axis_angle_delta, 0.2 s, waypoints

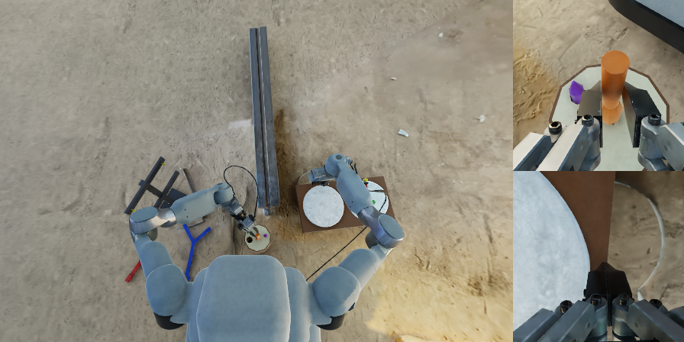R 528 -344 167, 5 6 -100, 98 20 7, 0. L 242 -17 191, -56 -54 -63, -70 72 0, 16. Camera 79 -26 1516, 36 1 -93, 0 -100 -1

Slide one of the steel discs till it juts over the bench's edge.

right position: -0.2 -0.1 -0.6; rotation: -0.39 0.89 0.24 0.3
left position: 0.0 0.0 0.0; gripper: 0.0
